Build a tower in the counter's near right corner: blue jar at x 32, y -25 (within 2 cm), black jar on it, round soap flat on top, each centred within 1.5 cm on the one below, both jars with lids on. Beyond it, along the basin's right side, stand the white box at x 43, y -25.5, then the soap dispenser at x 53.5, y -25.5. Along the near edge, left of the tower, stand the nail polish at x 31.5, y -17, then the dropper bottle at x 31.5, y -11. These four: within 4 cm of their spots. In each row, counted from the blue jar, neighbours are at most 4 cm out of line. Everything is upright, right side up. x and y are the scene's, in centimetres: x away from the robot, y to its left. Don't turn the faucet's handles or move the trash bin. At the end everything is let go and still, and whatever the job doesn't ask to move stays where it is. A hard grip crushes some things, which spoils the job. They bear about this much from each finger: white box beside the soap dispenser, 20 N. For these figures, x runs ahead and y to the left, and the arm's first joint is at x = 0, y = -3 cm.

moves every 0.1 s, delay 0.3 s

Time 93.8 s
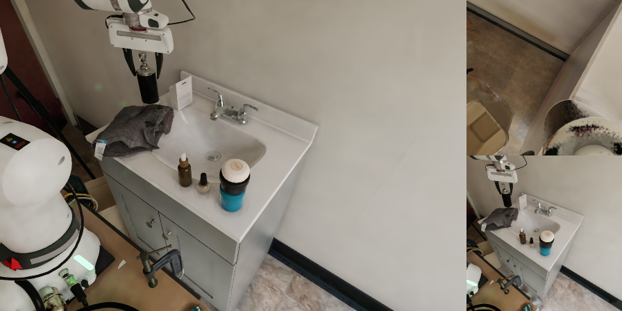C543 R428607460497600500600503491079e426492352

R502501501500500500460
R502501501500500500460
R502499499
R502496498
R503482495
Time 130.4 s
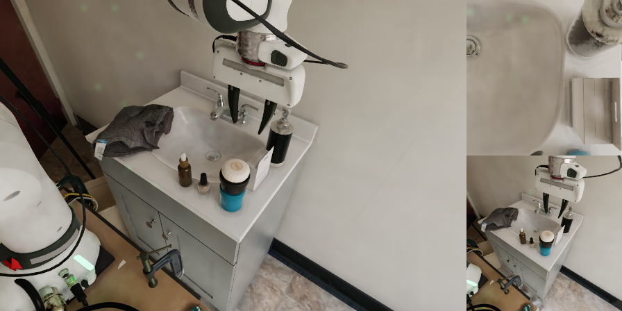C543 R515588369499600499583500444066e421481308

hold
hold
hold
hold
hold
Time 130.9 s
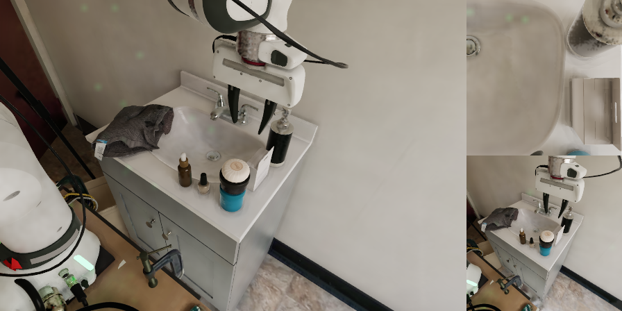C543 R515588369499600499583500444066e421481308

hold
hold
hold
hold
hold
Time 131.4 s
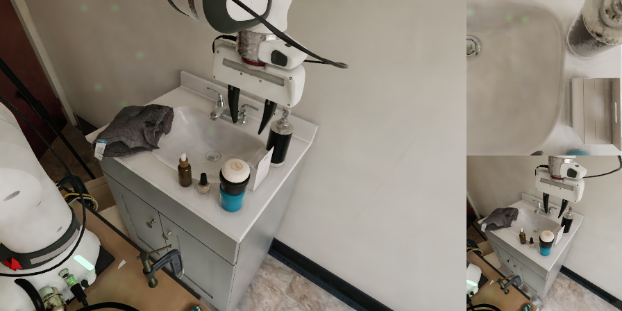C543 R515588369499600499583500444066e421481308

done
